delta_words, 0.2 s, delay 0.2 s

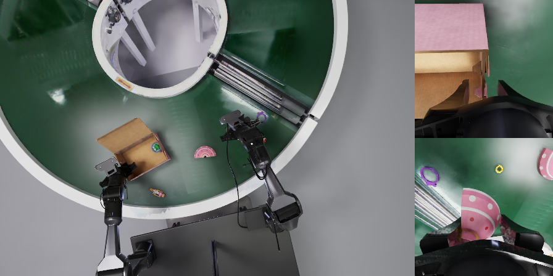R 123 1044 94, -11 96 26, -90 2 -45, 52. L -360 1100 -79, -28 87 40, -87 -5 -50, 36. Camera 1189, 1 100 4, 100 -1 0

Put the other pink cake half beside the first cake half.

R left 37 up 4 near 52 ccw 15 tipleft 1 close 1 L right 0 tipaway 0 close 1
